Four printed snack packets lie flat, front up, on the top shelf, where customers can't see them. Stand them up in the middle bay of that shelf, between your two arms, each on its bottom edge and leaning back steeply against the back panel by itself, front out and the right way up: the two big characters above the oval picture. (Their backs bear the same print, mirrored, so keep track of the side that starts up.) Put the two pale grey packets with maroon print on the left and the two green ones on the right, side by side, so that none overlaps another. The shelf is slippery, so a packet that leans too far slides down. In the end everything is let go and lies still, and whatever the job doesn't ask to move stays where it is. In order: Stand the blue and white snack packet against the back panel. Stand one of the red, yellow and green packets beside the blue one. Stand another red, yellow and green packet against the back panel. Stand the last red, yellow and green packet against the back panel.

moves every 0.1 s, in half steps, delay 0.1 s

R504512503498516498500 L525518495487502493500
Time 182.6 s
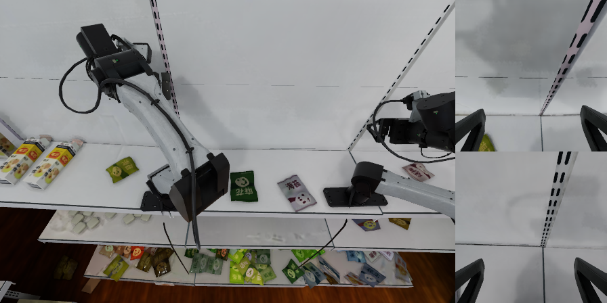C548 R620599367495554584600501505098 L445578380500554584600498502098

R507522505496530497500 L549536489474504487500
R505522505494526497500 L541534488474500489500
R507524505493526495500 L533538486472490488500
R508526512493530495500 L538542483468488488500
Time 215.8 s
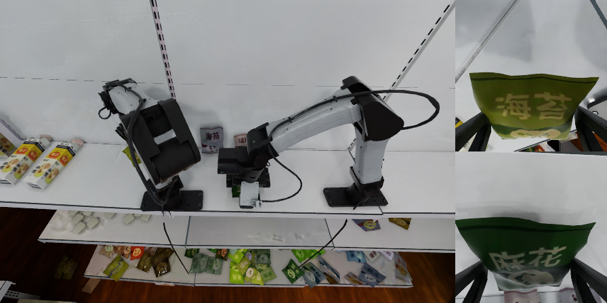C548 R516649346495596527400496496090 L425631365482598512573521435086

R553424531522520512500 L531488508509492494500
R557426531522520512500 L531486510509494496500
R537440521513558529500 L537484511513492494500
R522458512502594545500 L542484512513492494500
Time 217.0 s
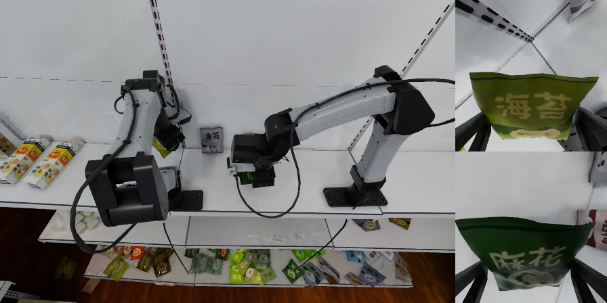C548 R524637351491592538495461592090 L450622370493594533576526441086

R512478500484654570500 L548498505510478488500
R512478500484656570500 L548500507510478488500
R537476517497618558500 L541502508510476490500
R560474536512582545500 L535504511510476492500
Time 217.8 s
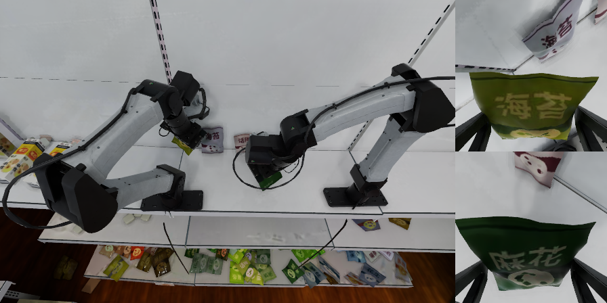C548 R533636354490589545586485549090 L467619371504590544582522448086

R571468563531528520500 L525520507505480497500
R573470565533528521500 L527522509507480497500
R570472560531526518500 L523524508504480499500
R574472561531526520500 L521526508504480499500
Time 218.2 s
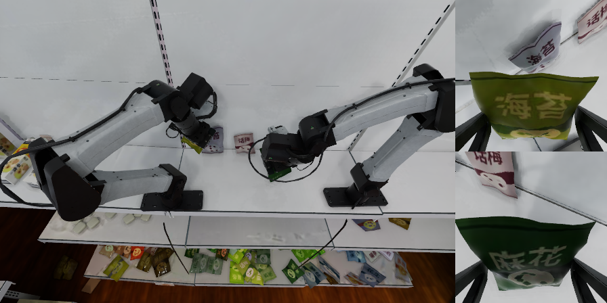C548 R545635362488581557593488536090 L476617372509586550585519451086

R578472562533528521500 L527526509506480499500
R573474557532524516500 L523528508506482501500
R573476555533526517500 L522528510508480502500
R579478556535528517500 L526526511510480500500
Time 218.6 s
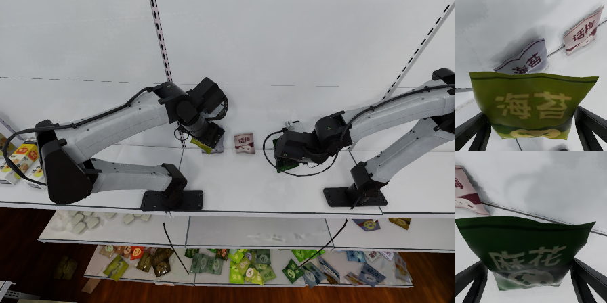C548 R555634369489573567597493524090 L483618372512584553588516455086

R574480549532526516500 L520526510508482502500
R576482547532526516500 L520528510510482502500
R579486546533526517500 L524526511512482500500
R576488541530524512500 L520526512512484502500
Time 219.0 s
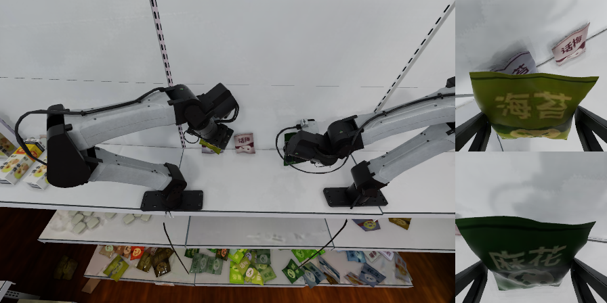C548 R565634376491564577599498513090 L491618372514581556590513458086

R563492541528522512500 L520528512512482502500
R554496539524518511500 L520528512512484502500
R550502534521514506500 L520526510512484502500
R541498522518510499500 L504524511509486504500
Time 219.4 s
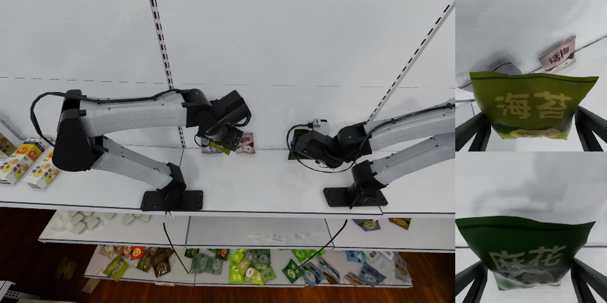C548 R573635381493555583600508503090 L498620372515579560592511462086

R529498518515506497500 L502522511509486506500
R521496518513504498500 L502522511511488504500
R521496520511504498500 L506522511511490506500
R519498518509502498500 L502522511509490506500
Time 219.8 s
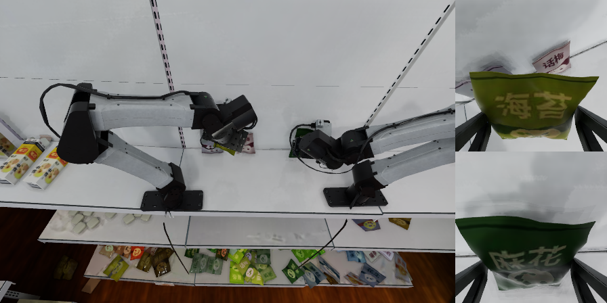C548 R575636384494551586599510501090 L501620373515577562593510465086

R517502516507500497500 L500524510509490508500
R516504511 L502522511509492506500
R515506509504500499500 L502520511509492506500
R513504507 L496518509509492508500
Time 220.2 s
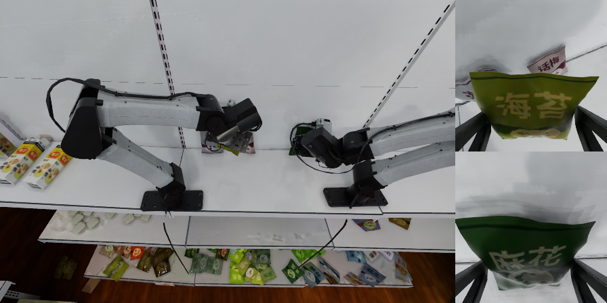C548 R575636387493549587599511501090 L504621373515575564594509467086

R514502503 L490518508509494508500
R512500500 L488516510507494507500
R512498502 L488516510507494507500
R512498502 L486516510506494509500
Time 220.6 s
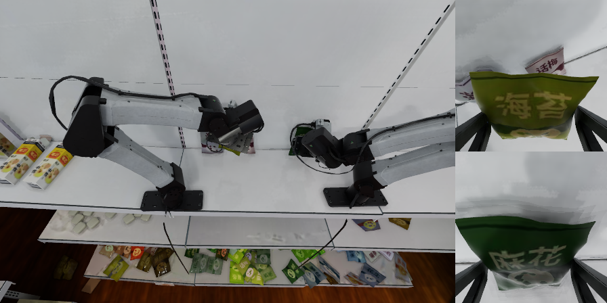C548 R575637387493549587599511502090 L505621373515575565594509468086

R512498500 L486516510506494509500
R508498500 L486516508505496507500
R506498501 L491512504503498505500
R506498501 L495506503
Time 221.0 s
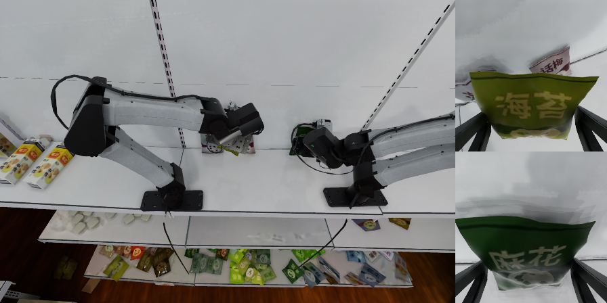C548 R576637387493548587599511502090 L504623374511574567595512470086

R506498501
R506498501
R504500501
hold
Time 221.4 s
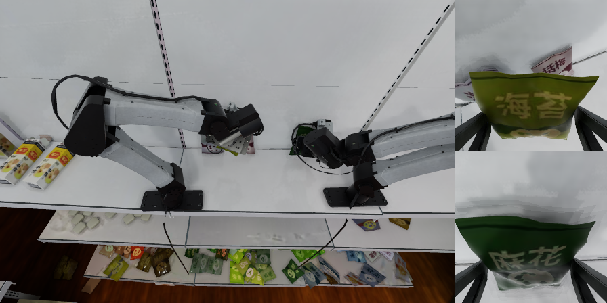C548 R576636387493548588599512502090 L503623374511573567595513471086

hold
hold
hold
R502508509496502489500
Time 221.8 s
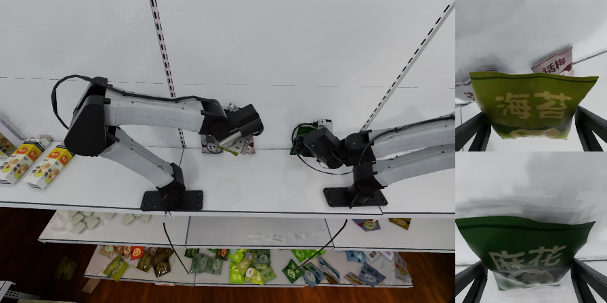C548 R577636387493547588599511501090 L503623374511573567595513471086

R505516515493504482500
R501510515494502487500
R490498510
R487494506498496500514
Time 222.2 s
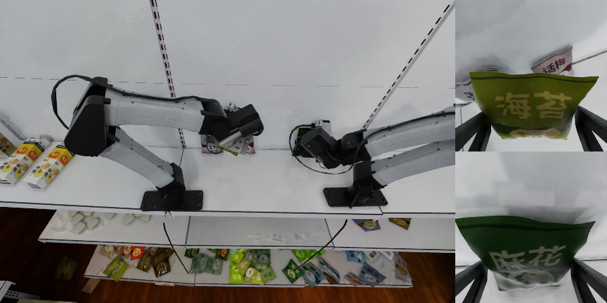C548 R579639388500549587600503498090 L503623374511573567595513471086

R487494504498498502508
R485494503497498504505
R483492503499496506500
R483490503499496506500
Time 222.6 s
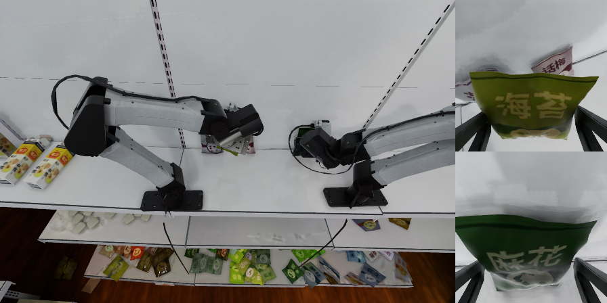C548 R579639389501550587600501498097 L503623374511573567595513471086

R485492501
R489494502
R494496501
R496492491502496509500
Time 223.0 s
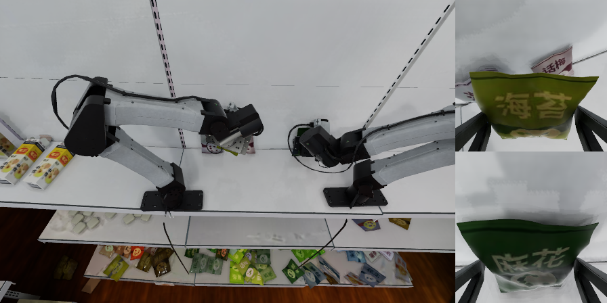C548 R578639389499550586600503500097 L503623374511573567595513471086

R497488483507492516500
R502480466504496509500
R508488449497500493500
R511474453493502493500 L529504499505498497500
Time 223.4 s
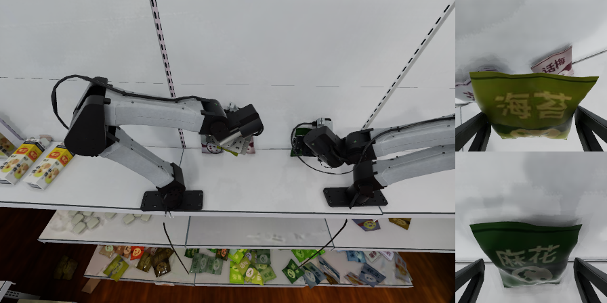C548 R578637385495551586600503504097 L503623374511573567595513471086

R504446468497502507500 L559510501512494492500
R507444473494500509500 L577510503516490489500
R522442480490492508500 L578502507522484482500
R533442486485486505500 L584490510525482476500
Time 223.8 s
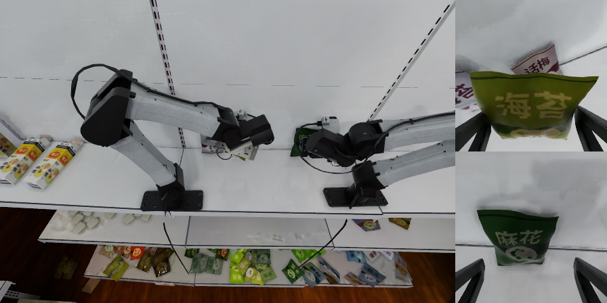C548 R581630379497556583600498505097 L512629373511571569594514470086

R543440488481480503500 L589484513525482474500
R548448485481476492500 L589484515526482472500
R549454477482472486500 L589488515526482472500
R550458473482468486500 L587490513527482475500
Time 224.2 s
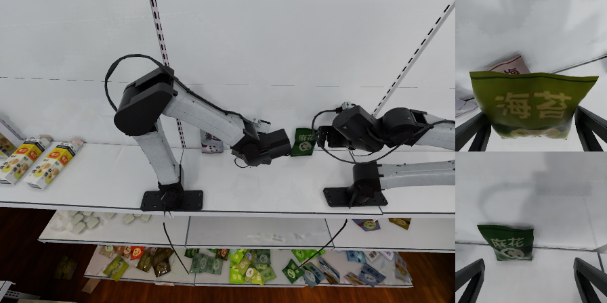C548 R590618378490562578599504510097 L526633374513563577597509477086

R528474479488474490500 L561482512520484479500
R503494482492476490500 L559486520523484478500
R490512486492480490500 L568490529526482472500
R496510491495488493500 L574500530525482476500
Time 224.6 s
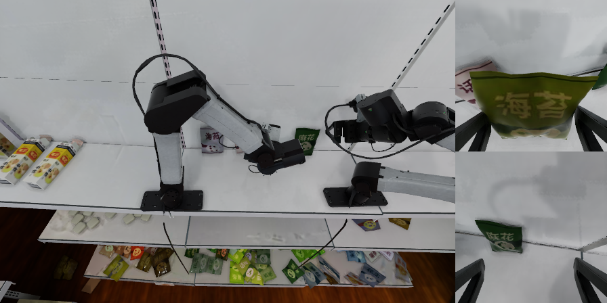C548 R595612376485565574598502518097 L536636376513554583599502483086

R497508493497492495500 L547494521519484485500
R501506494 L533488529517484485500
R501506496 L528484536516484483500
L525492537515484487500
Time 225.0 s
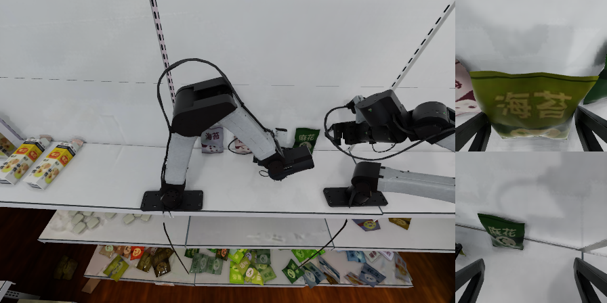C548 R594613375484567572598500522097 L543639378512547587599498488086

L517494540512484490500
L514488535510486490500
L512484531508488489500
L510484531508488491500
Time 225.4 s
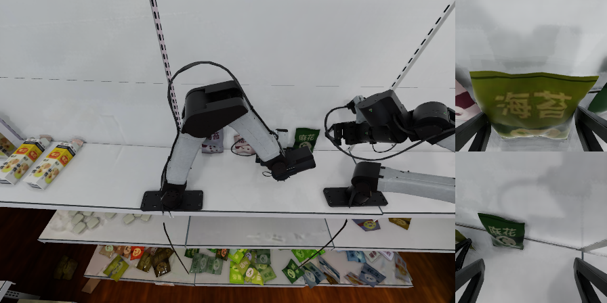C548 R594613375484567572598500522097 L545642382508544589600496492086

L510488531507488493500
L508490530507488493500
L508488530505490493500
L509486526505490493500
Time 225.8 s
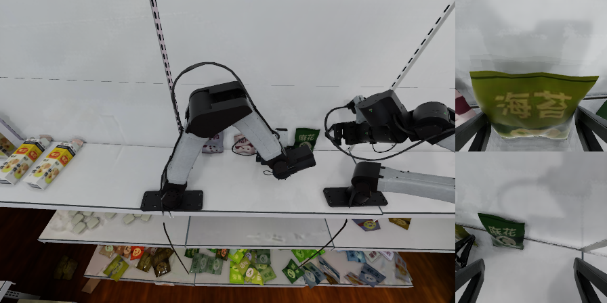C548 R594613375484567572598500522097 L545643385506543590600497495086

L510482522505492493500
L511482516505494493500
L509482516505494493500
L509482516505494493500
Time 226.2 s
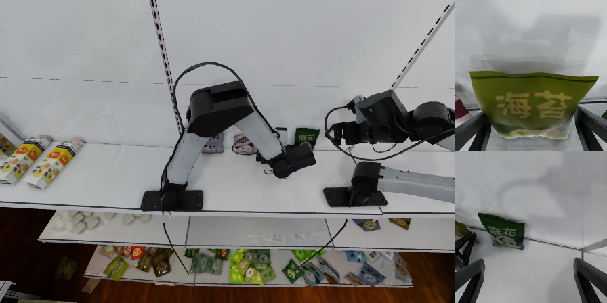C548 R594613375484567572598500522097 L545643386505543590600496496086

L507482516505494495500
L506486511505494495500
L503492507503496496500
hold
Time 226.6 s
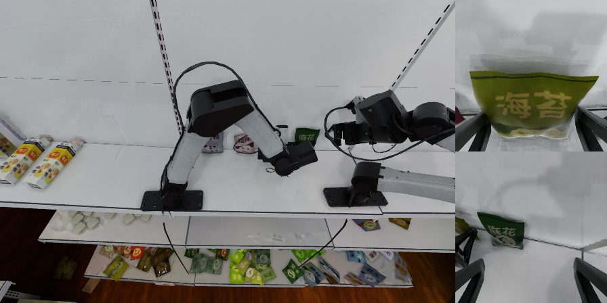C548 R595613375484567572598500522097 L546642387504542591600494498086

hold
hold
hold
hold
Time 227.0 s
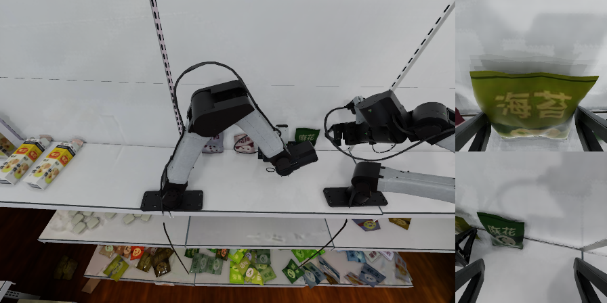C548 R595613375484567572598500522097 L546641388504541591600493499086

L500506508500498502500
L499512516
L497512514
L498506508
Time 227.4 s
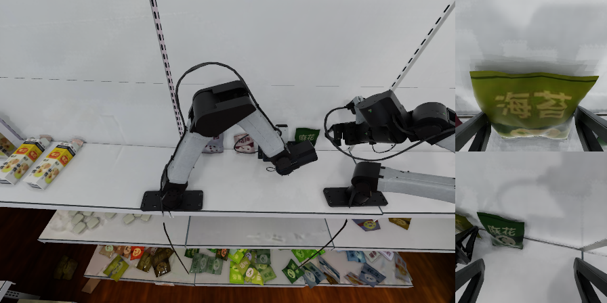C548 R595613375484567572598500522097 L546642389502541591600493501086

L499504504499500504514
L499504504499500504513
L500504502499502504507
hold
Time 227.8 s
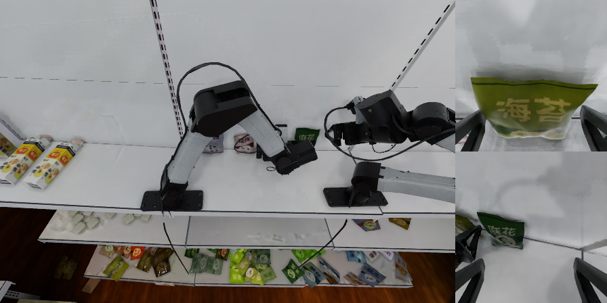C548 R595613375484567572598500522097 L546642390502541591600493501098

hold
hold
hold
hold
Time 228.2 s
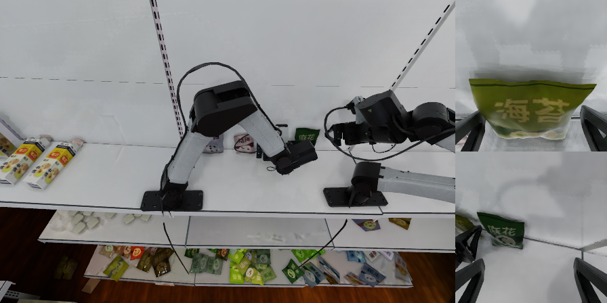C548 R595613375484567572598500522097 L546642390502541591600494501098

L498500491
L497496483498504500500
L497490471498508498500
L498484459498510498500
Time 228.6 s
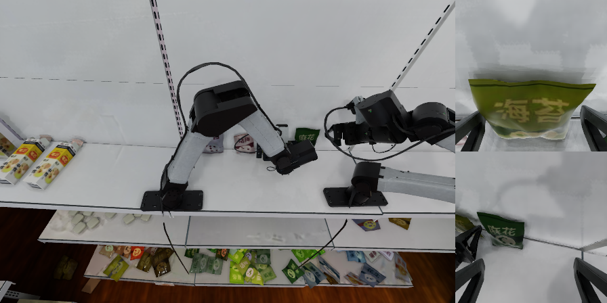C548 R595613375484567572598500522097 L546643390502541591600495500098

L501468441499514494500
L506450428500516490500
L504432417500512490500
L502422413500506490500
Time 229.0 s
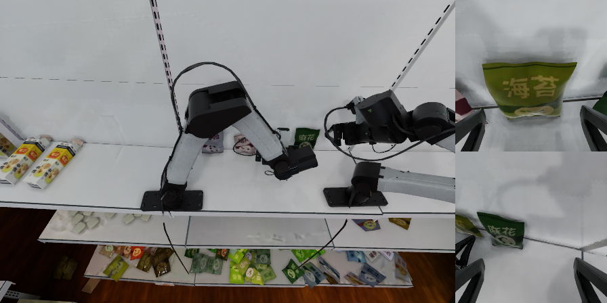C548 R595613375484567572598500522097 L545640382507542591600499493098

L510434439501500482500
L524442470504496470500
L516456489503496474500
L512464492504498480500
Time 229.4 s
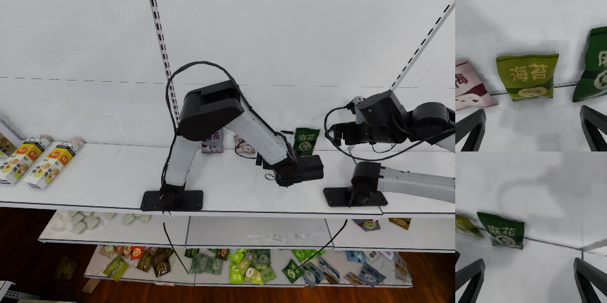C548 R595613375484567572598500522097 L545635373508542590600500491098

L510466492503500484500
L508466491503500486500
L507472493502500488500
L509482496502500492500
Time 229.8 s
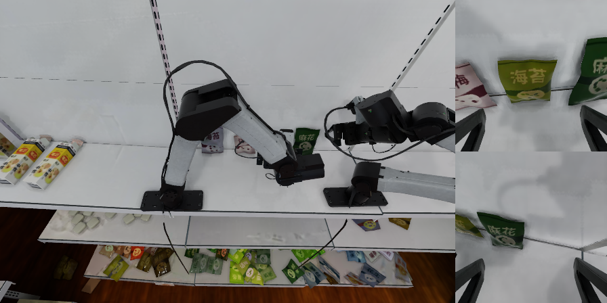C548 R595613375484567572598500522097 L545633373510541591600494492098

L505492497
hold
hold
hold
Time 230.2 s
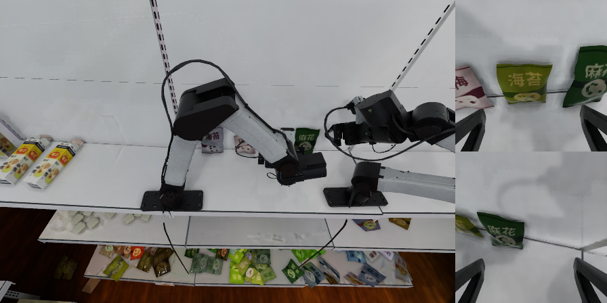C548 R595613375484567572598500522097 L546631373510540591599492492098

hold
hold
hold
hold
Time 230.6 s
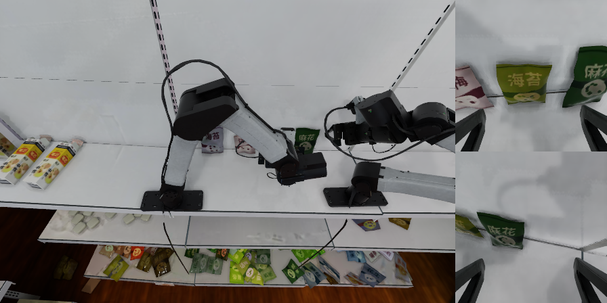C548 R595613375484567572598500522097 L546631373511540591599492492098

hold
hold
hold
hold
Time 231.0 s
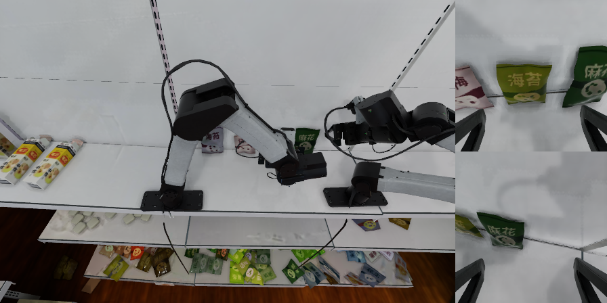C548 R595613375484567572598500522097 L546631373510540591599492492098

hold
hold
hold
hold
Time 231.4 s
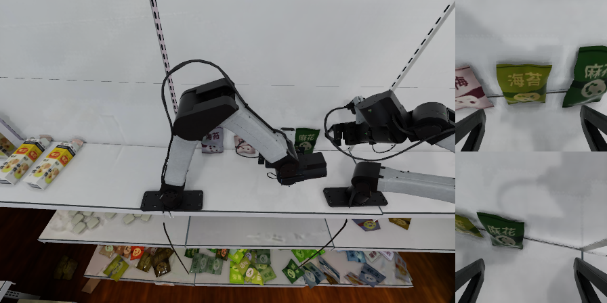C548 R595613375484567572598500522097 L546631373510540591599492492098

done
